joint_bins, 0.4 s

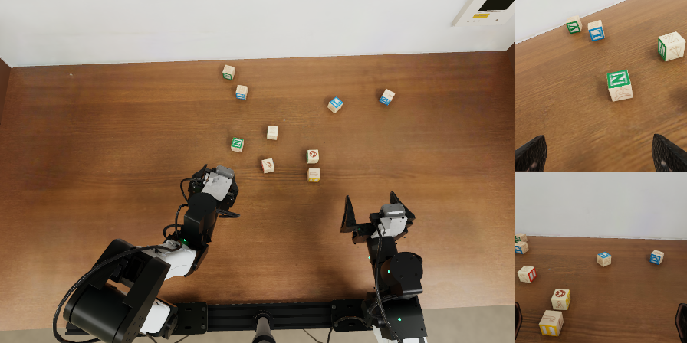R joints 4 0 0 -5 1 1, 244 -232 182, 99 5 -11, 5 -100 0, 100. L joints -28 94 17 53 -15 9, 346 118 92, 90 -18 -39, -29 -93 -23, 71. Camera 57 22 929, 33 -1 -94, -3 -100 0

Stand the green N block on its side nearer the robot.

128 128 128 128 128 128 254 128 143 152 104 132 109 167
